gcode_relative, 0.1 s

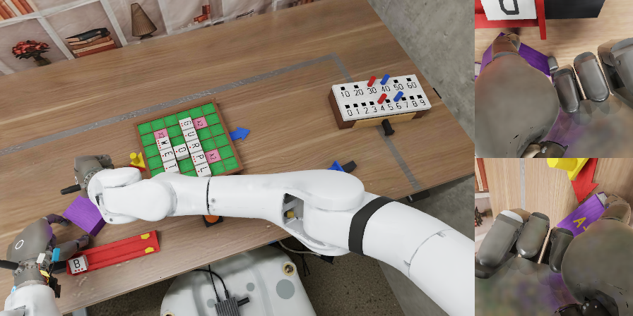R 570 186 36, 48 -45 -75, -68 -74 1, 76, tips -74 -122 232, -71 -214 231, -30 -138 133, -6 -138 135, 8 -150 123. L 471 312 15, 16 -20 -97, 77 64 0, 50, tips -69 136 222, -71 199 223, -35 150 122, -17 156 123, 5 158 114. Camera 173 11 783, 41 -15 -90, -35 -94 0

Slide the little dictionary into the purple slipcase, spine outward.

T1 G91 G1 X0.4 Y0.6 Z1.1 A-0.5 B-0.9 C-0.9 S67.7
T2 G91 G1 X0.0 Y0.0 Z0.0 A0.0 B0.0 C0.0 S49.6
